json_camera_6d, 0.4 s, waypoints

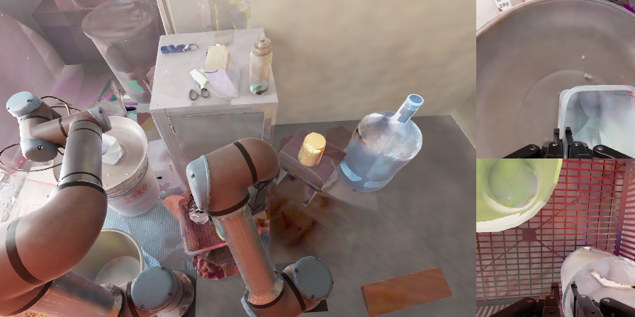R -144 250 1214, -16 38 91, -96 17 -24, 15. L -562 -23 965, 8 41 91, 35 -86 36, 6. Camera 1202, -2 -55 -83
{"right": {"position": [-0.144, 0.250, 1.214], "rotation": [0.244, 0.911, -0.333, -0.956, 0.168, -0.242], "gripper": 0.015}, "left": {"position": [-0.562, -0.023, 0.965], "rotation": [-0.934, -0.284, 0.216, 0.347, -0.865, 0.363], "gripper": 0.006}}

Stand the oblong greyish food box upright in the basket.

{"right": {"position": [-0.140, 0.204, 1.143], "rotation": [0.225, 0.911, -0.346, -0.959, 0.144, -0.245], "gripper": 0.014}, "left": {"position": [-0.547, -0.055, 0.905], "rotation": [-0.907, -0.309, 0.286, 0.400, -0.845, 0.355], "gripper": 0.000}}
